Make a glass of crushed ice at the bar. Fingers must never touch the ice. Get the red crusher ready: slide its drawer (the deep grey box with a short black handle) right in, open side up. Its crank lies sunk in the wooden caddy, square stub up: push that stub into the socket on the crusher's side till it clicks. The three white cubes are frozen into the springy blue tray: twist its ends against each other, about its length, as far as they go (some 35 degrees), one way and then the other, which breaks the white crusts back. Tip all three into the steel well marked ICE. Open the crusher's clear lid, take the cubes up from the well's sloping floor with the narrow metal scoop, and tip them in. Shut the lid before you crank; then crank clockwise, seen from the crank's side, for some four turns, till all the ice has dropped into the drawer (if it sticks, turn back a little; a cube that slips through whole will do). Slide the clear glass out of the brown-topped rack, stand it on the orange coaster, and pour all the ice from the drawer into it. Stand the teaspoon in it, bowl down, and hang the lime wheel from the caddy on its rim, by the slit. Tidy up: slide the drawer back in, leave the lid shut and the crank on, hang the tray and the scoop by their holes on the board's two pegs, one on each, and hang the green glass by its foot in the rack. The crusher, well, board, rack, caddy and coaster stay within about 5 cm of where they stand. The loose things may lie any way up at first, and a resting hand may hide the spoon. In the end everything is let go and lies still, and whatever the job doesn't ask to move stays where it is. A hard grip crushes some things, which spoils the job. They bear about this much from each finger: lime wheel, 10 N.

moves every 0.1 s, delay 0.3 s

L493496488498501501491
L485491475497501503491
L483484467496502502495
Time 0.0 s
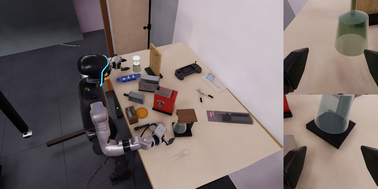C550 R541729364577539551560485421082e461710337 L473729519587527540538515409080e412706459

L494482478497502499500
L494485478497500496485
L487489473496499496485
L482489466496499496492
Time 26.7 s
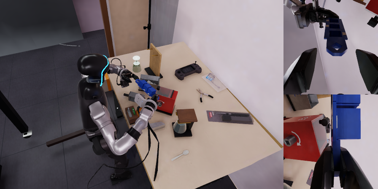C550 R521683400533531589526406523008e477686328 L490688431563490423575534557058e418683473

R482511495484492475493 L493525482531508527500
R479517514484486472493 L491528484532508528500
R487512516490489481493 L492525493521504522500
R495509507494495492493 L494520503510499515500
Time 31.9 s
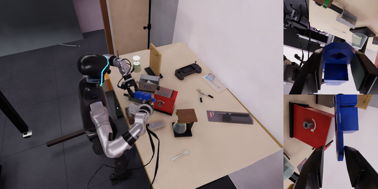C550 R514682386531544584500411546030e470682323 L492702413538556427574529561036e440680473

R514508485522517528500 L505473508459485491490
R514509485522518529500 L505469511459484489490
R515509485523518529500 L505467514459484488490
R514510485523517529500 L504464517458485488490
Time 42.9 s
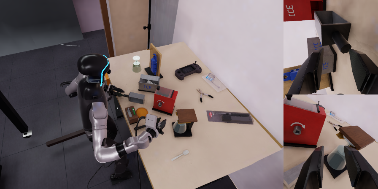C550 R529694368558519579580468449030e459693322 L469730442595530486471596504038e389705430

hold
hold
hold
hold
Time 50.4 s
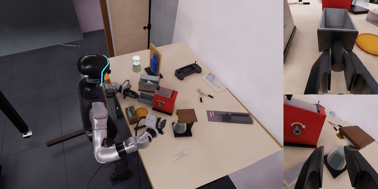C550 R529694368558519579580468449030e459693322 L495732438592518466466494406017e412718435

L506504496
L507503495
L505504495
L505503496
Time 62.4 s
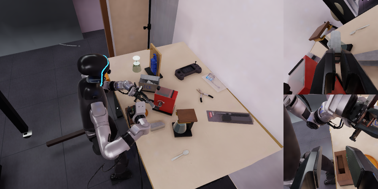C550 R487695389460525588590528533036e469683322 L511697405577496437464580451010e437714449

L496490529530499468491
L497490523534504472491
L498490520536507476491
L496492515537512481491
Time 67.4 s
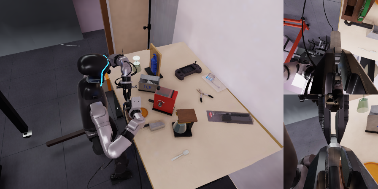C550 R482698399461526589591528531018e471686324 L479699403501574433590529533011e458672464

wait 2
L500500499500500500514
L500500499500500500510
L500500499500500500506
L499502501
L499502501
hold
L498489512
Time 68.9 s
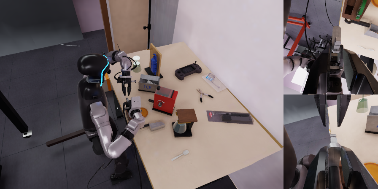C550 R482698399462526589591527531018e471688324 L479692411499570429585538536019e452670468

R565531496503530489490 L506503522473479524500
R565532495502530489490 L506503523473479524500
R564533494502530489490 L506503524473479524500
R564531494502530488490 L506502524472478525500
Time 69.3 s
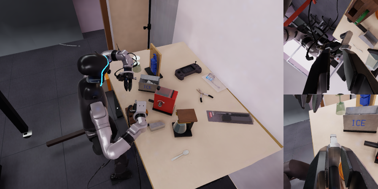C550 R501708399495523597599517501018e469696327 L481695421504543410555575538019e442674473

R563531494501530488490 L506502525472478525500
R541520495500519492490 L506502525472478525500
R518510497499509496490 L506503526473478525500
R504502499 L506503527473478526500
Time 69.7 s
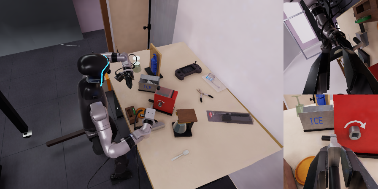C550 R522718397532518593594506467018e468704332 L483697429520515403519596519019e436679474

L506504528473478526500
R500498501 L506505528473478526500
R500498501 L506505529473477526500
R500498501 L506505529472477526500
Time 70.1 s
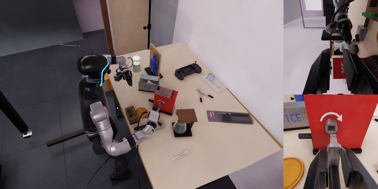C550 R525720397536518591593504462018e468706335 L485699437541497409491599492019e433682474

R499498501 L506506529472477527500
R499498501 L505508529472477527500
R499499501 L505509531472477527500
L505510530471476527500
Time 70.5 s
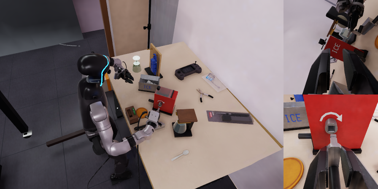C550 R525720397537518591592504462018e468706335 L487702446566487426468584457019e430682474

L505512531471476528500
L503514532472476529500
L503516532472476530500
L500514522481483521500
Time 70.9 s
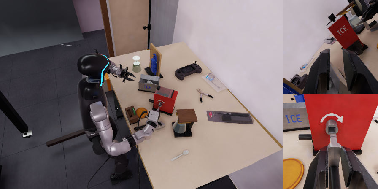C550 R525720397537517591593503462018e468706335 L490704456588492452462549422019e427677475

L497511511489491512500
L496508504497497505500
L497504503
L497504503
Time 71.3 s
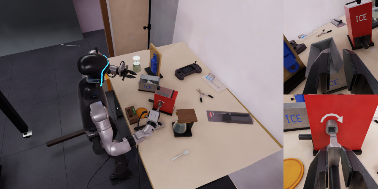C550 R525720397537517591593503462018e468706335 L491706463595503468469525408019e425673475

L497503502
L497502502
L498501501
hold
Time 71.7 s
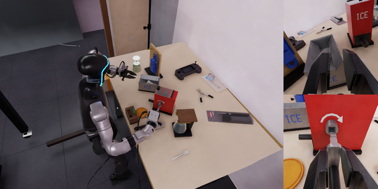C550 R525720397537517591593503462018e468706335 L490707463595504469469524408019e425673475

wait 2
R500500501
R500499502
R500499503
R500498504500499499490
R501497506
R502497508
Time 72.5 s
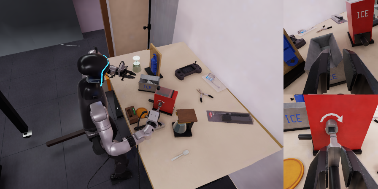C550 R525720397537518591592504462018e468706335 L490707463595505470469524408019e425673475

R503498508
R503499508
R503500507
R503500506
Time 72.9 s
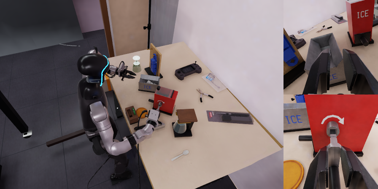C550 R525719399536517592593503463018e469707336 L490707463595505470469524408019e425673475

R503500506
R503500506
R503500506
R503500506
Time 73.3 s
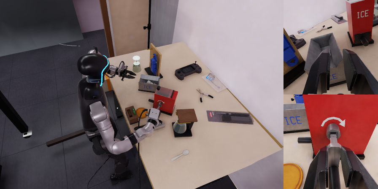C550 R526720401536517592593503463018e470707338 L490707463595505470469524408019e425673475

R502500506
R502500506
R502500506
R503501506
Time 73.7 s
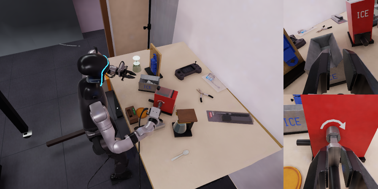C550 R527719403536517592593503463018e471707339 L490707463595505470469524408019e425673475

R503500506
R503500506
R503501506
R503501506
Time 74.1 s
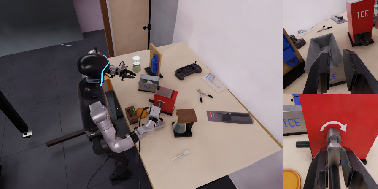C550 R528719405536517592593503463018e472708340 L490707463595505470469524408019e425673475

R500500500
R500500500
hold
hold
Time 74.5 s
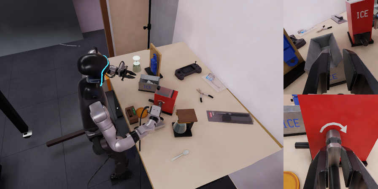C550 R528719406536516592593502463018e473708341 L490707463595505470469524408019e425673475

hold
R500500500500500500519
R500500500500500500519
R500499500500500500516
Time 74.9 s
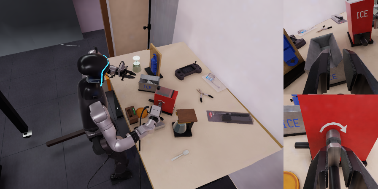C550 R528719406536517592593502463018e473708341 L490707463595505470469524408019e425673475

hold
hold
hold
hold
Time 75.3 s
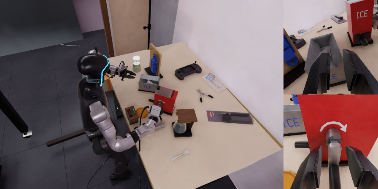C550 R528720405536517592593503463036e473708341 L490707463595505470469524408019e425673475

R494496485
R488494470
R484493466497495497494
R484491473494490493494
R486497482485483488500
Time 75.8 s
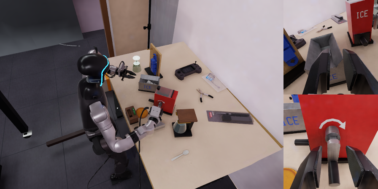C550 R526720398536520591593502463035e471706337 L490707463595505470469524408019e425673475

R487504489478477484500
R488508493474474480500
R488512493473474479500
R487512493473473478500
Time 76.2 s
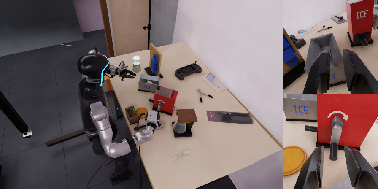C550 R521718392520533592597481486031e471700331 L490707463595505470469524408019e425673475

R488512493473473478500
R489512493474473478500
R490512492474473478500
R490511492474472478500
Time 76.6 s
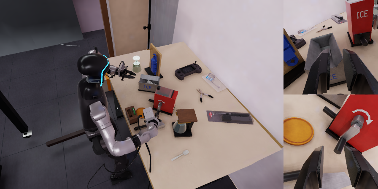C550 R518719391504554584588459522031e475694331 L490707463595505470469524408019e425673475

R490510492474472477500
R490511491474472477500
R491511490474472478500
R491510489474471478500
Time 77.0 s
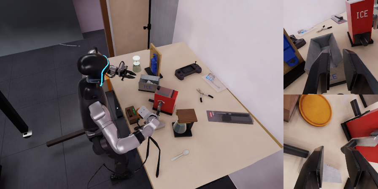C550 R514721390498580561556451567031e481690332 L490707463595505470469524408019e425673475

R492509488474471478500
R491509486474471478500
R491508485474471478500
R490507484475470478500e506487502
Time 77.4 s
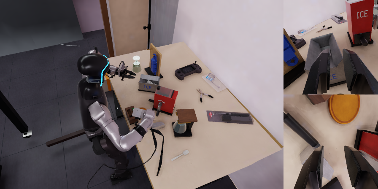C550 R510724388504594535514465593031e484686334 L490707463595505470469524408019e425673475

R491506484475470478500e506486502
R494506488483481486500
R496505495492491495500
R501503497
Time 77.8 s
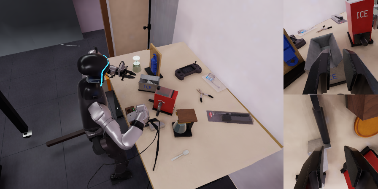C550 R507725385520597513477492597031e485684335 L490707463595505470469524408019e425673475

R502501498
R503501498
R503500498
R503500498
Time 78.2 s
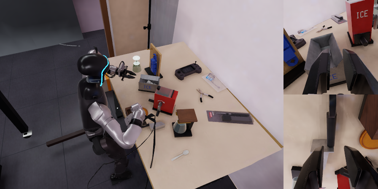C550 R505726384523597509468499595031e486682335 L490707463595505470469524408019e425673475

R502500499
hold
hold
hold
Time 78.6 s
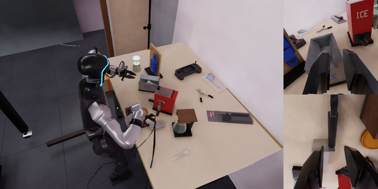C550 R505726384524597509468499595031e486682335 L490707464595505470469524408019e425673475

hold
R502509501
R504516501
R505519501
R505516500
R504514501
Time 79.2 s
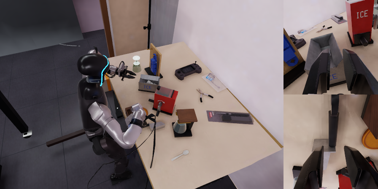C550 R506728384524597508469499595031e486683335 L490707463595505470469524408019e425673475

R502511501e501499501
R501509500e501498500
R501508500
R501509501
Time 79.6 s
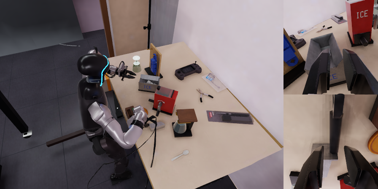C550 R508733384524597508469500595031e486686337 L490707463595505470469524408019e425673475

R501510502
R500508501
R499505500
R499502500
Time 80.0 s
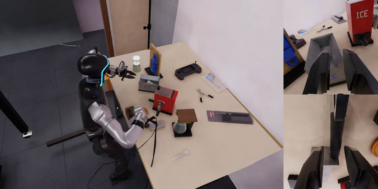C550 R509736385524597508469500595031e487686337 L490707463595505470469524408019e425673475

R498502500501499500470
R498502500501499500470
R499501501500499500483
R499500500500500500486
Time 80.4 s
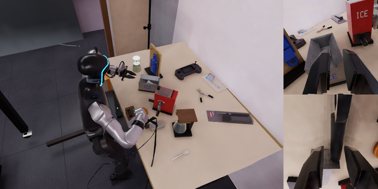C550 R509737384524597508469500595016e487687337 L490707463595505470469524408019e425673475

R499500500500500500486
R499500500500500500486
hold
hold
